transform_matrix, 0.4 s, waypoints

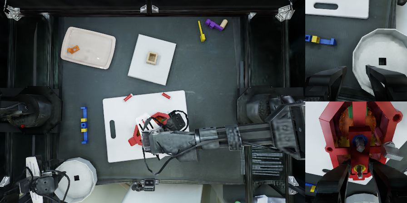R -87 2 90, -5 9 -99, -86 -50 0, 28. L -216 333 83, 6 -40 -92, -99 -17 1, 36. Camera 15 -8 701, 3 -1 -100, 0 -100 1
right matrix: 0.500 -0.864 -0.054 -0.087 -0.859 -0.503 0.090 0.002 -0.106 0.001 -0.994 0.090; gripper: 0.028
left matrix: 0.159 -0.985 0.062 -0.216 -0.902 -0.171 -0.395 0.333 0.400 0.007 -0.916 0.083; gripper: 0.036

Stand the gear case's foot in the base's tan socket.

right matrix: 0.507 -0.860 -0.056 -0.087 -0.855 -0.510 0.092 0.001 -0.108 0.001 -0.994 0.102; gripper: 0.000
left matrix: 0.158 -0.986 0.062 -0.216 -0.902 -0.169 -0.397 0.333 0.401 0.006 -0.916 0.083; gripper: 0.037
